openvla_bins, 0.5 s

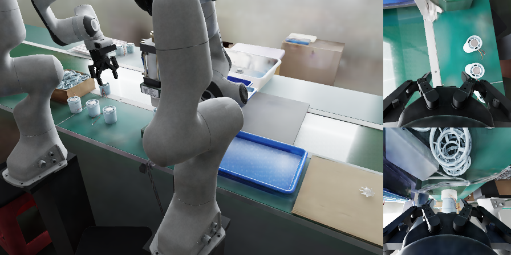R -66 -35 1217, -72 23 66, -49 50 -71, 71. L -384 -217 1435, 22 88 43, -61 47 -64, 80. Camera 744, -1 -82 -57

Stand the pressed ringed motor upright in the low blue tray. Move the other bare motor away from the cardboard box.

128 129 128 128 128 128 240 90 102 182 151 115 162 239
